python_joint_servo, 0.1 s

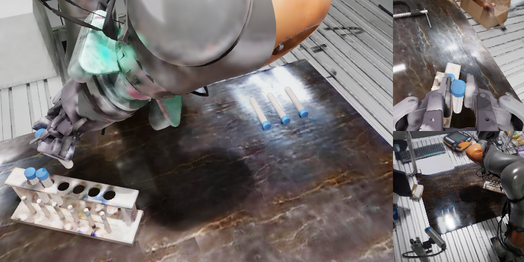R joints 6 41 3 -80 -37 95 130, 457 -157 207, -42 -63 -65, -89 44 14, 19. Camera 866 -88 607, -60 27 -75, 41 91 0
arm.servo_j([0.098, 0.711, 0.048, -1.403, -0.645, 1.658, 2.262])
arm.gripper.move(0.019)

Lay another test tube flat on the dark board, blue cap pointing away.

arm.servo_j([0.152, 0.722, 0.057, -1.391, -0.569, 1.633, 2.154])
arm.gripper.move(0.000)
